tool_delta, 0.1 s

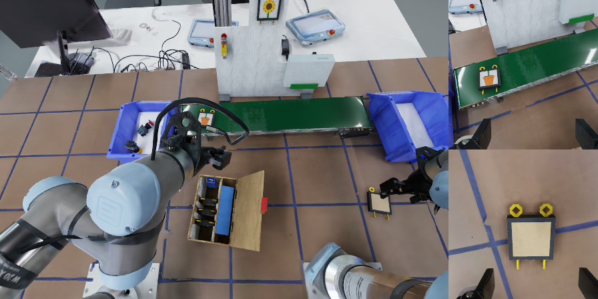R 524 718 134, -3 98 -17, 98 0 -19, 87. L -72 474 233, 21 76 61, 94 0 -33, 88. Camera 814, -5 91 41, 100 6 0

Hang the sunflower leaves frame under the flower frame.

R501499543500500500501 L500500500500500500500
